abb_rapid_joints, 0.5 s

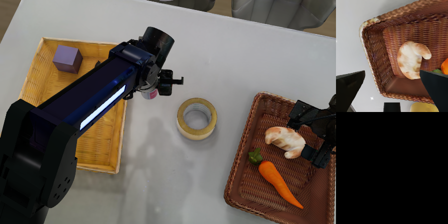R joints -22 116 65 -19 -7 -81, 397 -371 145, 34 1 -94, -83 46 -30, 83. L joints -28 143 111 -40 -7 -23, 496 41 143, 30 0 -95, 2 100 0, 46. Camera 147 -26 895, 35 2 -94, 5 -100 0
T_ROB_R: MoveAbsJ [-21.7,116.4,65.3,-19.2,-7.2,-80.9], vmax, fine, tool0;
T_ROB_R: g_MoveTo 82.8;
T_ROB_L: MoveAbsJ [-27.8,143.2,110.9,-39.9,-7.3,-23.2], vmax, fine, tool0;
T_ROB_L: g_MoveTo 46.2;

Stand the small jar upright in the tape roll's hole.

T_ROB_R: g_MoveTo 83.8;
T_ROB_L: MoveAbsJ [-35.4,146.7,116.4,-42.4,-8.0,-24.1], vmax, fine, tool0;
T_ROB_L: g_MoveTo 31.4;
